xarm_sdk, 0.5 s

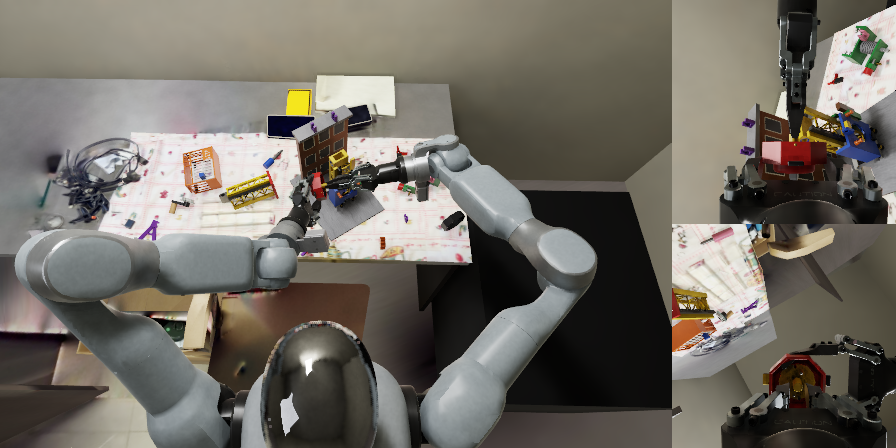R 530 -12 319, -9 98 -18, -85 1 52, 17. L 528 22 313, 85 -26 -46, -51 -23 -83, 65. Camera -1 -19 1221, 43 -1 -90, -2 -100 0
right.set_servo_cartesian([530.2, -12.1, 319.2, 109.0, 56.4, -158.4])
right.set_gripper_position(147)
left.set_servo_cartesian([527.5, 21.6, 312.9, -118.9, -19.1, -97.1])
left.set_gripper_position(547)

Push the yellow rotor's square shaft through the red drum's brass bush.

right.set_servo_cartesian([532.9, -28.1, 321.5, 109.4, 56.3, -158.3])
right.set_gripper_position(145)
left.set_servo_cartesian([527.5, 21.5, 312.9, -118.8, -19.0, -97.1])
left.set_gripper_position(198)
